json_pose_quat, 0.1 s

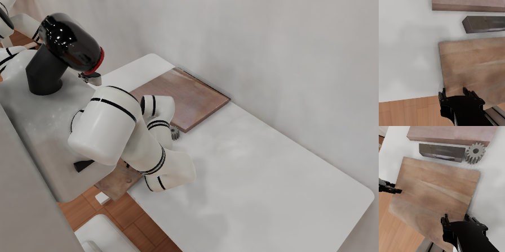R 183 5 30, -12 25 -96, 40 -87 -28, 59. L 158 299 30, -16 -19 -97, -1 -98 19, 59. Camera -174 -562 894, 52 47 -71, 68 -73 1
{"right": {"position": [0.183, 0.005, 0.030], "rotation": [0.135, -0.967, -0.213, 0.032], "gripper": 0.059}, "left": {"position": [0.158, 0.299, 0.030], "rotation": [0.096, 0.992, -0.014, -0.079], "gripper": 0.059}}

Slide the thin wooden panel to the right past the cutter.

{"right": {"position": [0.180, 0.044, 0.037], "rotation": [0.157, -0.961, -0.225, 0.025]}, "left": {"position": [0.159, 0.315, 0.032], "rotation": [0.104, 0.992, -0.004, -0.076]}}
